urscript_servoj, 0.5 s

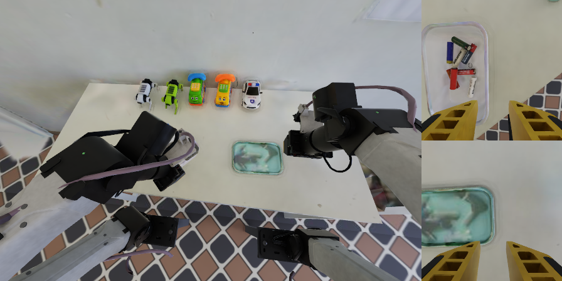R joints 3 75 56 -55 2 3, 267 -220 117, 27 -1 -96, 0 -100 1, 26. L joints -29 55 46 -62 -1 17, 176 138 129, 30 -14 -94, -70 -70 -12, 31. Camera 56 4 563, 43 7 -90, 10 -99 -3
servoj([0.0567, 1.3082, 0.9688, -0.9621, 0.0336, 0.0555]) # right
rq_move(186) # right
servoj([-0.5094, 0.9592, 0.7982, -1.0776, -0.0208, 0.3004]) # left
rq_move(171) # left

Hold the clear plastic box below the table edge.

halt
